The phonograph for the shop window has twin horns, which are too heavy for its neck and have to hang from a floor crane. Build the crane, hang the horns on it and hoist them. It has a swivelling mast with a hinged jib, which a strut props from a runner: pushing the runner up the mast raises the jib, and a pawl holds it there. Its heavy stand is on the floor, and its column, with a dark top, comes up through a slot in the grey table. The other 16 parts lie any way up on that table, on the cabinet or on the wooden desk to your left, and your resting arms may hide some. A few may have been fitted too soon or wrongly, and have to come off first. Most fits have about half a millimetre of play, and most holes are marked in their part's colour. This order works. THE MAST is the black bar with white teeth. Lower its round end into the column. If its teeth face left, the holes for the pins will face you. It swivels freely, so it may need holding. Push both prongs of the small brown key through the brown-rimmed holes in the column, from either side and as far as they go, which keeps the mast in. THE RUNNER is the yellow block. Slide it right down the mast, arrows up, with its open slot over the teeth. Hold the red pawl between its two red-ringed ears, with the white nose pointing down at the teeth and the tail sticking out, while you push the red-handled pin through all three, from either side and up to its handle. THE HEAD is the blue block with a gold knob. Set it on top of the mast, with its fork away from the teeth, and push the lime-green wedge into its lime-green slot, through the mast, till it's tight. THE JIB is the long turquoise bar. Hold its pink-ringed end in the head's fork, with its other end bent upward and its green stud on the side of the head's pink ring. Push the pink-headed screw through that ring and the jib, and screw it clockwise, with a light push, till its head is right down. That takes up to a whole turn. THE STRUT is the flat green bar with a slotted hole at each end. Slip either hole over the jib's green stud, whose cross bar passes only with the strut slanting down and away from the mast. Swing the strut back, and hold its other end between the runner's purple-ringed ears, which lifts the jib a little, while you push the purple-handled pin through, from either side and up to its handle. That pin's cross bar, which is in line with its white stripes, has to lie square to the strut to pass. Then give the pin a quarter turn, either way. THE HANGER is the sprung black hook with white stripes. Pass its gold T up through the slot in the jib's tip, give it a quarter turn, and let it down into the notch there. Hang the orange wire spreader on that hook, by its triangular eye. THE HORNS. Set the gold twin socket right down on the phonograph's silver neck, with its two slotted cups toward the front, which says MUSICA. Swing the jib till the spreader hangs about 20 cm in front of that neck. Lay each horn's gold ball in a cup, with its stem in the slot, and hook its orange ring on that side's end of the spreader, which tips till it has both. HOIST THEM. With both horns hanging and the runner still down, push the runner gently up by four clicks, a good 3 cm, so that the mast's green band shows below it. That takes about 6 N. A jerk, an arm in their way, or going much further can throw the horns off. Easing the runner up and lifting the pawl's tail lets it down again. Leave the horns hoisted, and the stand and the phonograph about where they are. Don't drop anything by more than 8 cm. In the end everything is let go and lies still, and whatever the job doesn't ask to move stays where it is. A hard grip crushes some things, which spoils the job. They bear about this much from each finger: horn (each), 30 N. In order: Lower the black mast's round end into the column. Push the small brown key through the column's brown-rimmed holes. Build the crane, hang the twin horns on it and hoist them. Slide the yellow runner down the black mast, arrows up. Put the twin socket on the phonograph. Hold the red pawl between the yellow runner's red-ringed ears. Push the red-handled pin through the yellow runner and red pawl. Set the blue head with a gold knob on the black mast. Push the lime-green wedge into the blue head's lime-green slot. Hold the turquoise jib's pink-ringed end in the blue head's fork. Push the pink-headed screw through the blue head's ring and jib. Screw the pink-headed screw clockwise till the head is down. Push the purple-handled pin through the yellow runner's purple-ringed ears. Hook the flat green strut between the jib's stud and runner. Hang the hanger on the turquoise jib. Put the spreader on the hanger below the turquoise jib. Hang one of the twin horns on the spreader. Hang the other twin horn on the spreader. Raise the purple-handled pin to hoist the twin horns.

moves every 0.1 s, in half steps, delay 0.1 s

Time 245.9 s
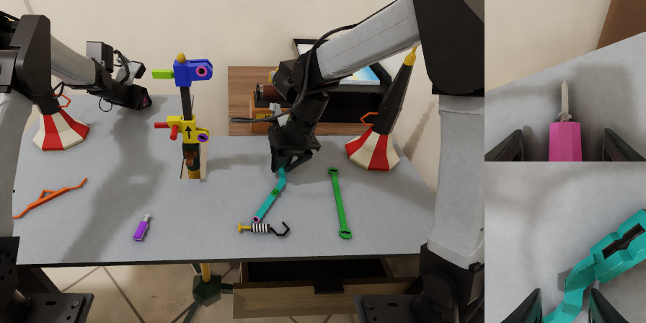C541 R522613376479598500595521524033 L423615456527564572593500464054

R502514494 L501506496
R501506498 L502506494
L502506494
L502506494
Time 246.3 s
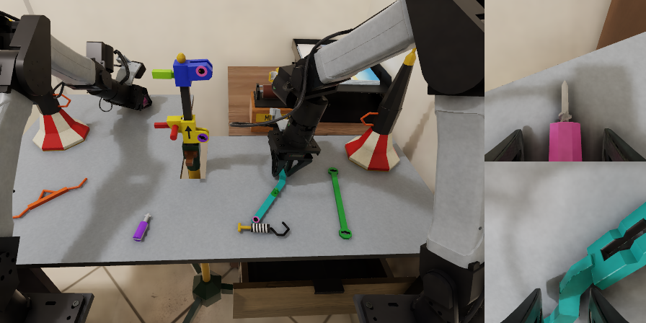C541 R522615376479598498595521522033 L423615456527564572593500464054

L501504496
L501502498
R500500500500500500467 L501504496498500499460
R500500500500500500467 L501502498498500499460
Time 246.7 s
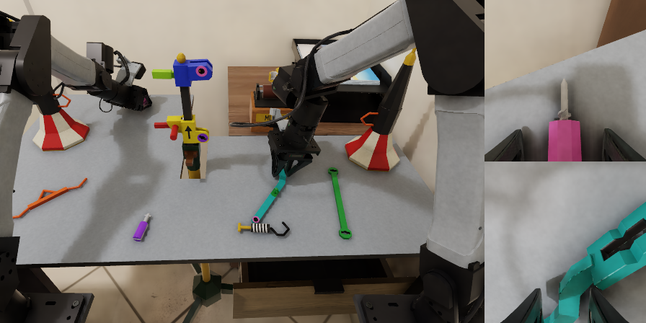C541 R522615376479598498595521522012 L423615456527564572593500464034

R500500500500500500489 L503502497498500499466
R500500500500500500488 L501502498498500499482
R500500500500500500488 L501502498498500499483
L502502499498500499483
